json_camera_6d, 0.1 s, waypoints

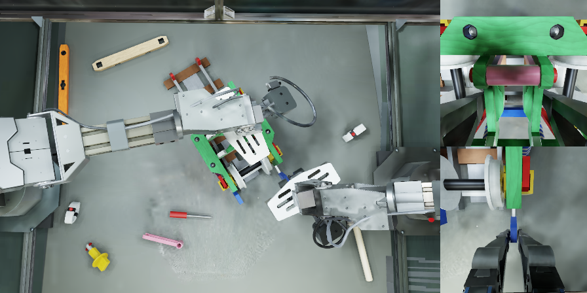R 152 79 788, -9 -1 100, 85 -52 7, 9. L 26 -22 752, -1 12 99, 52 85 -10, 53. Camera 845, 1 -13 -99
{"right": {"position": [0.152, 0.079, 0.788], "rotation": [-0.517, -0.854, -0.055, 0.852, -0.520, 0.067], "gripper": 0.009}, "left": {"position": [0.026, -0.022, 0.752], "rotation": [0.852, -0.518, 0.071, 0.523, 0.847, -0.097], "gripper": 0.053}}

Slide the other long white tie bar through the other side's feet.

{"right": {"position": [0.146, 0.072, 0.789], "rotation": [-0.518, -0.854, -0.051, 0.851, -0.520, 0.071], "gripper": 0.006}, "left": {"position": [0.026, -0.022, 0.752], "rotation": [0.849, -0.523, 0.073, 0.528, 0.843, -0.101], "gripper": 0.045}}
